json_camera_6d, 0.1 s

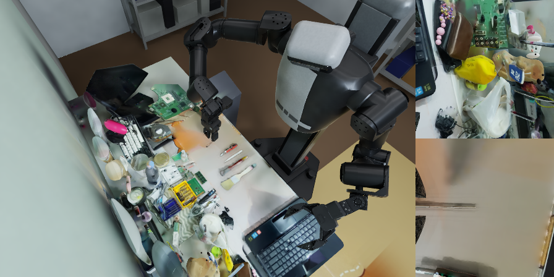R 16 -1 1215, 0 53 85, 73 58 -36, 20. L 288 338 837, -77 53 36, -32 -81 50, 92. Camera 1085, 0 -53 -85
{"right": {"position": [0.016, -0.001, 1.215], "rotation": [0.679, -0.625, 0.385, 0.734, 0.576, -0.361], "gripper": 0.020}, "left": {"position": [0.288, 0.338, 0.837], "rotation": [-0.553, -0.268, -0.789, -0.321, -0.805, 0.499], "gripper": 0.092}}

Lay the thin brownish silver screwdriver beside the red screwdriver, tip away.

{"right": {"position": [0.016, 0.003, 1.220], "rotation": [0.681, -0.623, 0.384, 0.732, 0.577, -0.362], "gripper": 0.021}, "left": {"position": [0.288, 0.338, 0.837], "rotation": [-0.553, -0.268, -0.789, -0.321, -0.805, 0.499], "gripper": 0.092}}
